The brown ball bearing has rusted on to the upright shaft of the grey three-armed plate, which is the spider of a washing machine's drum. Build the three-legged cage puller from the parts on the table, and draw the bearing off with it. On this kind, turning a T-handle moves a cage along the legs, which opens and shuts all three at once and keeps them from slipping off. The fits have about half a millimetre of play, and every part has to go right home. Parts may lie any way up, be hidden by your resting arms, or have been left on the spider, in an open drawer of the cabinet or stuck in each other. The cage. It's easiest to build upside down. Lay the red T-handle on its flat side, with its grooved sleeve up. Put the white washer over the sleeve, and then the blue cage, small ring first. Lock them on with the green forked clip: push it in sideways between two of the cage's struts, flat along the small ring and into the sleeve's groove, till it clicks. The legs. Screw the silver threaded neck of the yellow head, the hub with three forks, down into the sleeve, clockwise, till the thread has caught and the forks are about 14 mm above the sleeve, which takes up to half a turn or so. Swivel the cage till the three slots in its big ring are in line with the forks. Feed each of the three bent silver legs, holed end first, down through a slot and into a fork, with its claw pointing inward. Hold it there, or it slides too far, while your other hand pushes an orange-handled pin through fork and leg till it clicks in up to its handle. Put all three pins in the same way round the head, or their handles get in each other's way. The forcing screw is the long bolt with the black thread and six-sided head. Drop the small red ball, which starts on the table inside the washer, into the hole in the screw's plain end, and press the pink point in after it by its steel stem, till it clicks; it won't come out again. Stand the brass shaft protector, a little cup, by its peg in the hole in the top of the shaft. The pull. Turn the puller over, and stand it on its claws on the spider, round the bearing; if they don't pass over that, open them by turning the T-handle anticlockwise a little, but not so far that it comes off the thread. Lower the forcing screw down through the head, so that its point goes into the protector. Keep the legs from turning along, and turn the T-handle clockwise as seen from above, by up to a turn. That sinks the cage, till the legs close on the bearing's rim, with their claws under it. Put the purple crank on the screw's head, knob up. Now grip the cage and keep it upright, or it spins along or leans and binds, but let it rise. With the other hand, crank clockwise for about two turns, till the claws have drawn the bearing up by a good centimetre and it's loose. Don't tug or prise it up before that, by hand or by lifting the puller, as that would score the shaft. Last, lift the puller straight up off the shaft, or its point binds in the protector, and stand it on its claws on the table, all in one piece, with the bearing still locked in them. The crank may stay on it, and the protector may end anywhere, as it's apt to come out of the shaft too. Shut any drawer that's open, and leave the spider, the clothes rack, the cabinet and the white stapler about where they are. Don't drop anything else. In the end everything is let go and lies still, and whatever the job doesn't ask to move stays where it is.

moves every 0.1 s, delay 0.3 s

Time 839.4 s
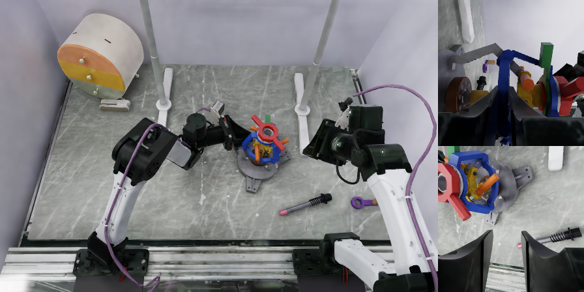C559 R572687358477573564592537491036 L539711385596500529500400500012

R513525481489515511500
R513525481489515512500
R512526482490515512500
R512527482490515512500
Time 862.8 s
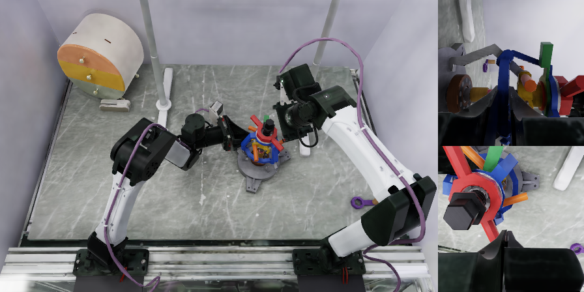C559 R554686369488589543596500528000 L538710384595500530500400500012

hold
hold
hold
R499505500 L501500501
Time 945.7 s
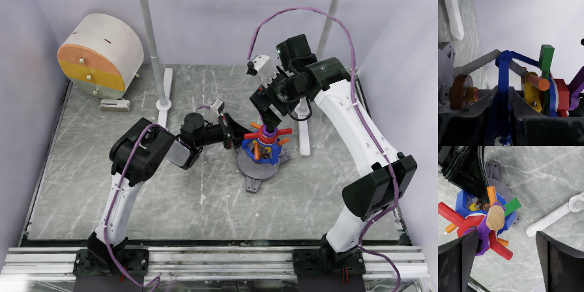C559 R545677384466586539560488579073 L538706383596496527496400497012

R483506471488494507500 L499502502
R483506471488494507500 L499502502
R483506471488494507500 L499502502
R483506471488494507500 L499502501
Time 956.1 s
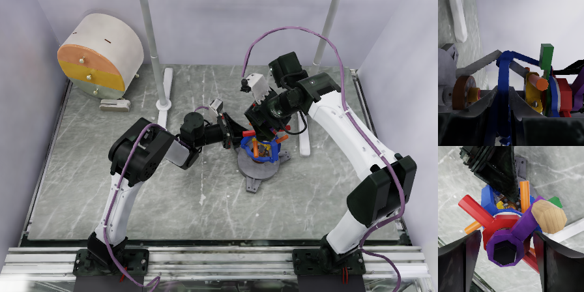C559 R540687376459587528556500583066 L537707384596498529498400499012

R502500500
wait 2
R502500500500500500460
R502500500499500500460
R502500500500500500460
R500500499499499500460
R500500498499499500460
hold
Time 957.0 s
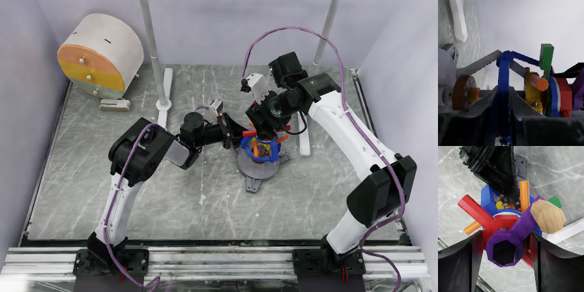C559 R540687376459587528556500583056 L537707384596498529498400499012

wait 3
L500500500500500500516
L500500500500500500516
L500500500500500500515
L500504499
L500507499
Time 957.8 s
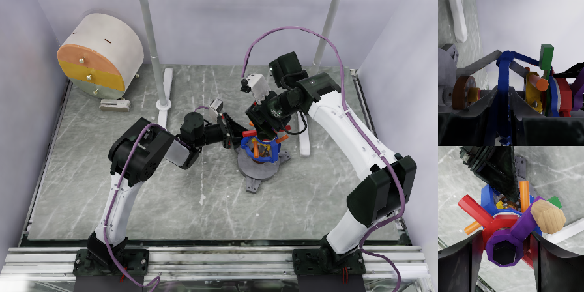C559 R540687376459587528556500583056 L537707384596497529497400499019

L500507499
L500507499
L500507499
L500507499
L492507502
L484507505
L476507507
L471507509
L476506504
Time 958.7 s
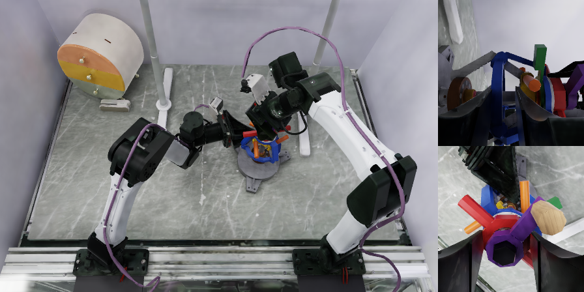C559 R540687376459587527556500583056 L537705384596495529496400497027

L481503500
L485501497500503500500
L485501497
L486501497
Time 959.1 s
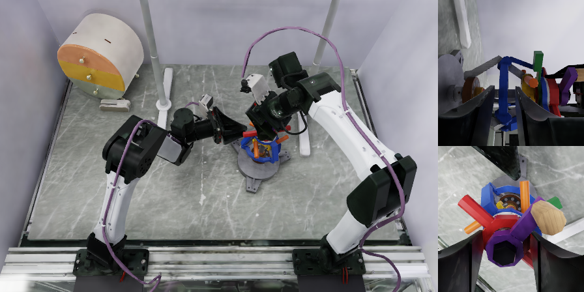C559 R540687376459587527556500583056 L529707389595497532497400498027

L486500498
L488500498
L489499497
L489499497
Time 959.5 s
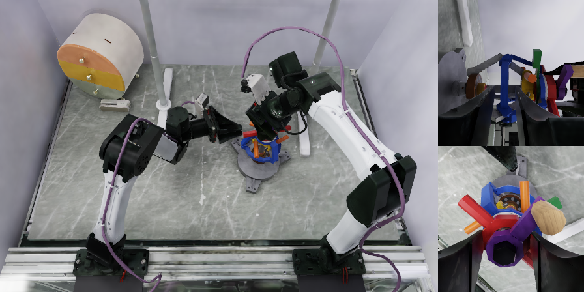C559 R540687376459587527556500583056 L526707390595497531497400499027

L491500497
L494500496
L496500495
L497500495
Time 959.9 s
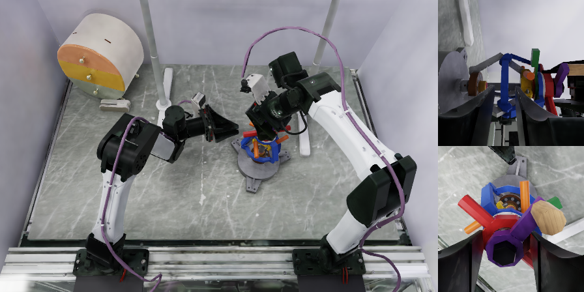C559 R540687376459587527556500583056 L523707391595497531497400499027

L497500495
L497500495
L498500496
L498500498
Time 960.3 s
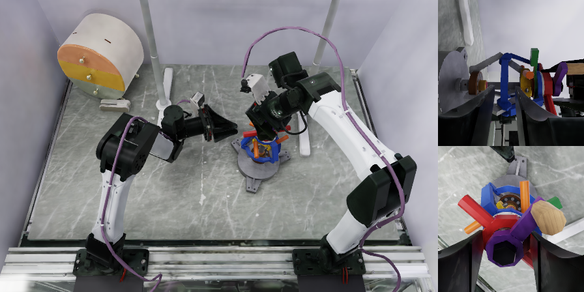C559 R540687376459587527556500583056 L523707391595497530497400499027

hold
hold
hold
hold
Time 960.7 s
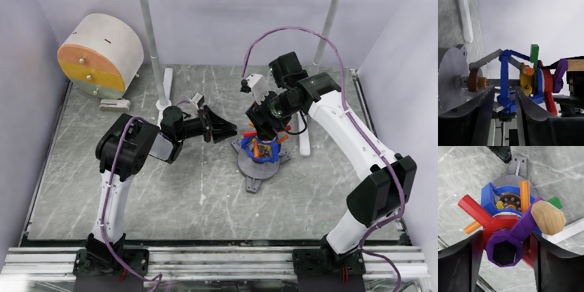C559 R540687376459587527556500583056 L522707390596496529497400498027

hold
R501500502499500501490
R501501503497500501490
R501499503498500502490
R499496503500500502490
R498495502
R497493502503499502490
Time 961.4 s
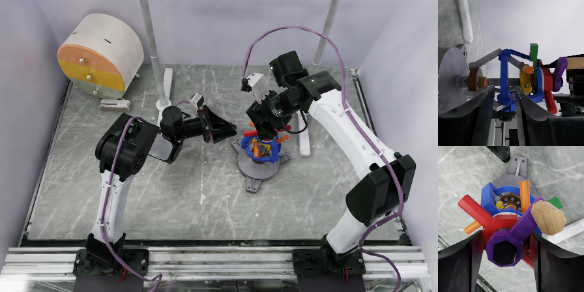C559 R540687376459587526556502583056 L522707390596496529497400498027

R497491503504499502490
R496489504505499503490
R495487505506499503490
R495486506506499504490
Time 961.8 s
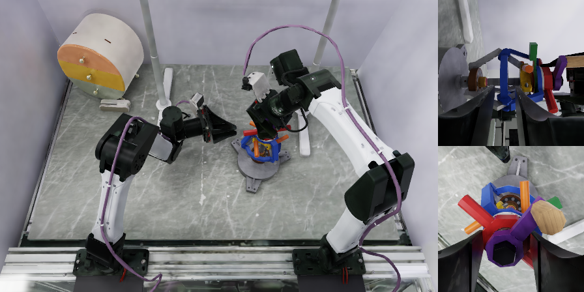C559 R540687376458587525556503583056 L522707390596496529497400498027

R495482505506499503490
R496479505505499503490
R496475504505499503490
R497474503505499503490
R497474503504499502490
R498474502504499502490
R499474502503499501490
R499475501
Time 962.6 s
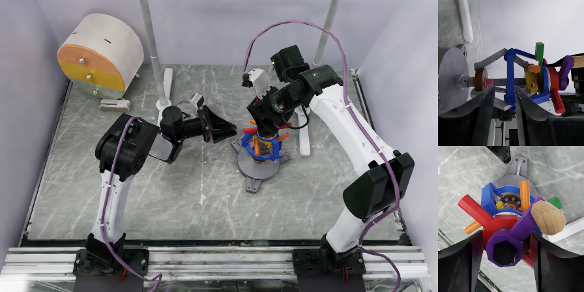C559 R540684376458588524556504583056 L522707390596496529497400498027

R500474501502499500490
R501474503503500499490
R501478507505500499490
R501485507507500500490
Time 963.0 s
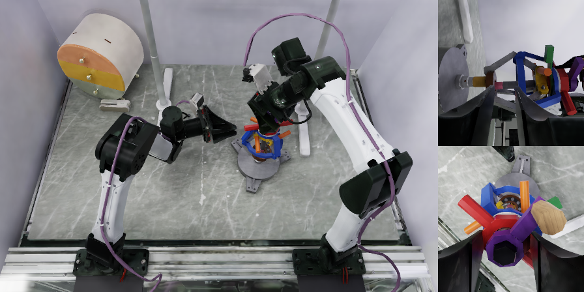C559 R540679375458588521556507583056 L522707390596496529497400498027

R502489507507500500490
R501490507508500500490
R500490509508500501490
R500490510509500501490
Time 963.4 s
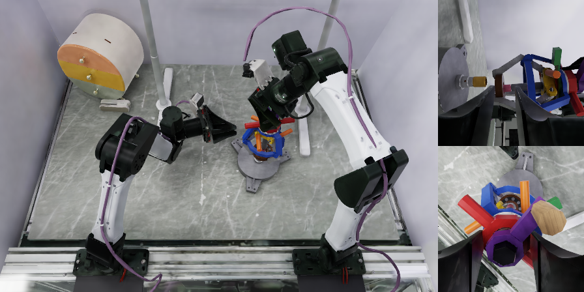C559 R540675374459589519556509583056 L522707390596496529497400498027

R500490510509500501490
R500490510508500501490
R500491508508500500490
R502492505506500500490
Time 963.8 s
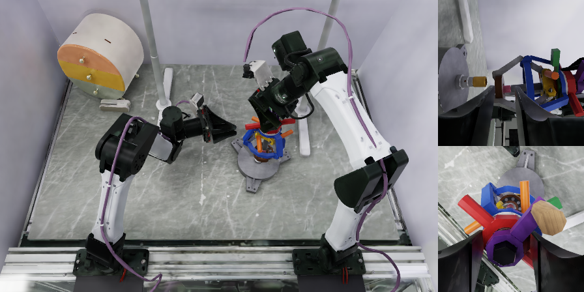C559 R540675374459589518556509583056 L522707390596496529497400498027

R502493503505500500490
R502495501
R501498500
R500502500
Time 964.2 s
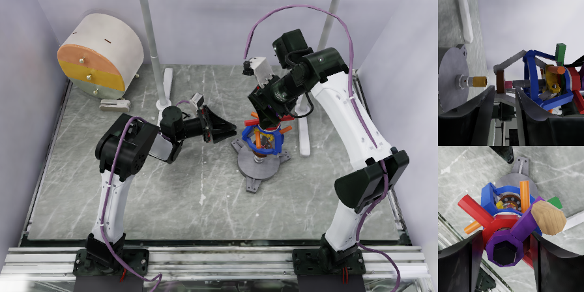C559 R540674376458588523556505583056 L522707390596496529497400498027

R500504500
R500504500
R500504500
R500504500
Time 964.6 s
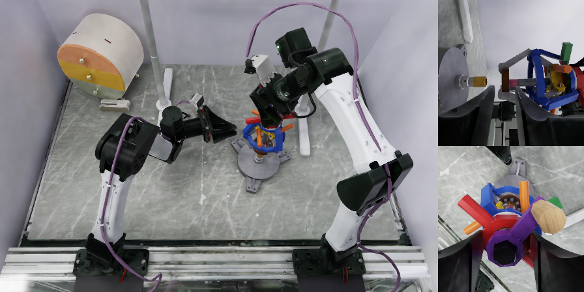C559 R540672376458587525556503583056 L522707390596496529497400498027

R499503501
R499502501
hold
hold
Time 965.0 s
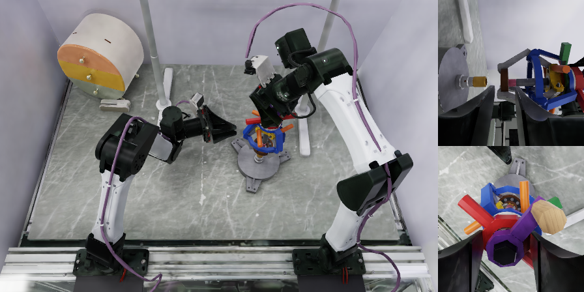C559 R540672376458587525556503583056 L522707390596496529497400498027

R505500492
R511498483
R518498471
R524492461
R528492457
R529495458
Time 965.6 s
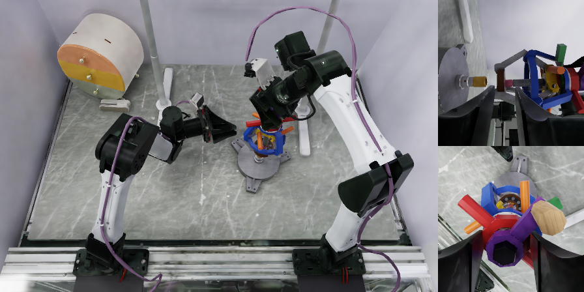C559 R541675374459588523556504583056 L522707390596496529497400498027

R522501469
R519510473
R517517474
R514518478
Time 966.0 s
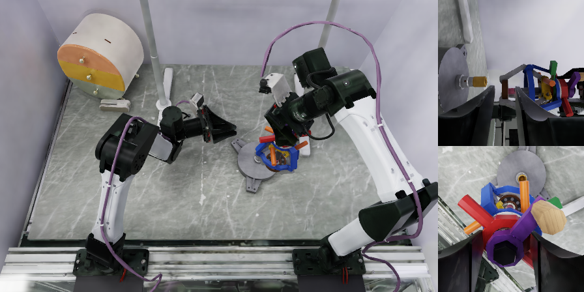C559 R550673361459587526556502583056 L522707390596496529497400498027

R516516474499501502490
R515515473501501503490
R513515477
R512517478
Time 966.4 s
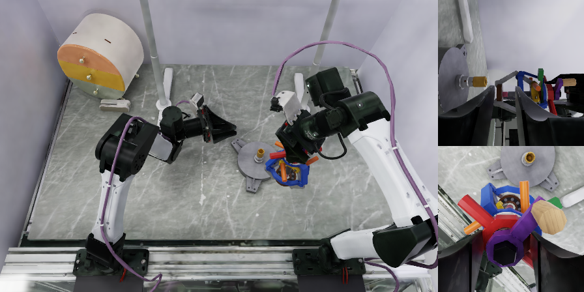C559 R556677352460588525556502583056 L522707390596496529497400498027

R508517483
R507520486498499502490
R505517488498499502490
R502515493498499503490
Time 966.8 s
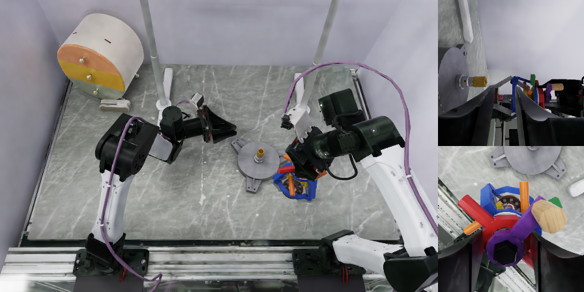C559 R561682344460587529558500582056 L522707390596496529497400498027

R498513498499499503490
R496513501499499503490
R496512503498499503490
R496511502498499503490
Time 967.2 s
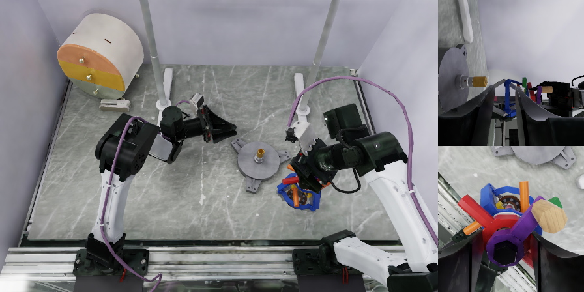C559 R564687339460587528558500582056 L522707390596496529497400498027

R496510502498499503490
R496511501
R496508501498500502490
R496505501498500502490
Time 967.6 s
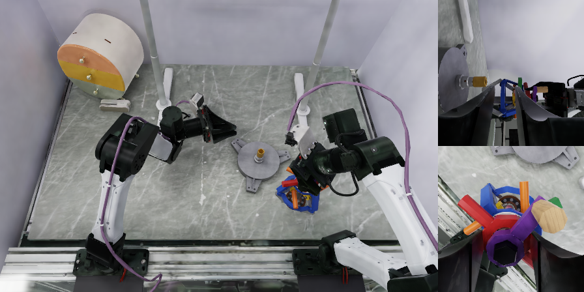C559 R564691339460587529557500582056 L522707390596496529497400498027

R496503501498500502490
R496502501498500502490
R496503500498500502490
R497503500497500502490
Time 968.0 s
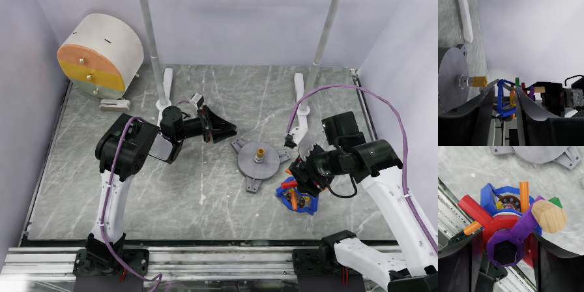C559 R564692339459587529557500582056 L522707390596496529497400498027

R497503500497500502490
R497502500497500502490
R498502500
hold
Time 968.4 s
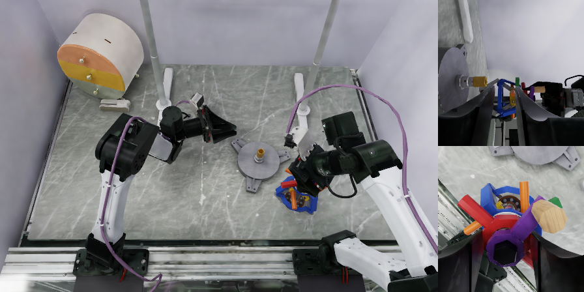C559 R564692339459586529557500582056 L522707390596496529497400498027

hold
hold
hold
hold
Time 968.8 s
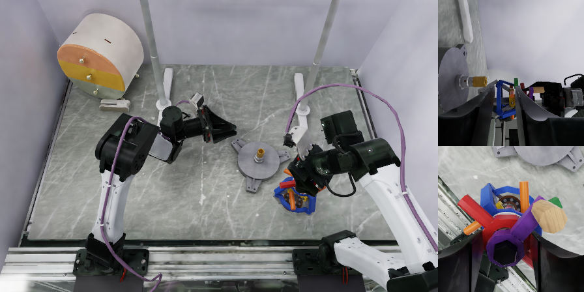C559 R563693339458587527557502582056 L522707390596496529497400498027

hold
R500503500
R500506500
R500508500
R500509500
R500509500
R500508500
R500508500
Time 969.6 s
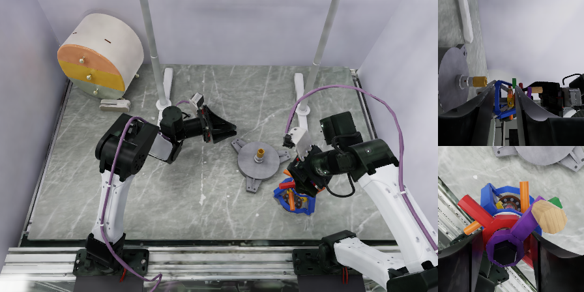C559 R563694339458587526557503582056 L522707390596496529497400498027

R500507500
R500506500
R500507500
R500507500
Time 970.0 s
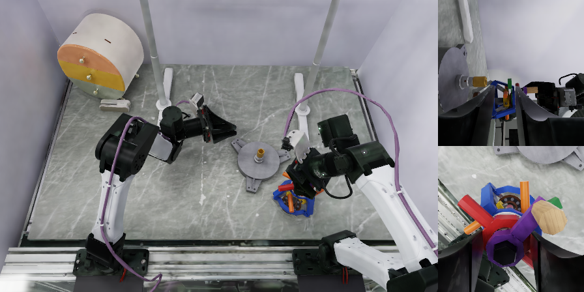C559 R563698339458587525557504582056 L522707390596496529497400498027

R500507501
R501507499
R501507500
R501507500
